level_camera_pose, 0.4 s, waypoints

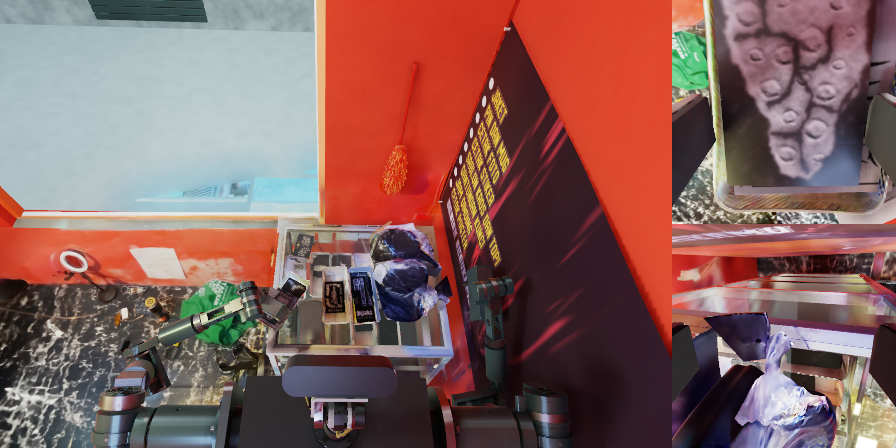R 445 1166 525, 0 95 31, -2 31 -95, 80. L -178 1235 509, 11 98 19, 86 1 -51, 70. Camera 1291, 2 82 57, 100 -3 0
R611791381500595531498531405080 L456809377511598519586501449070

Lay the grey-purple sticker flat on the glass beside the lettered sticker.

R611792381 L456809377511598518586500449060
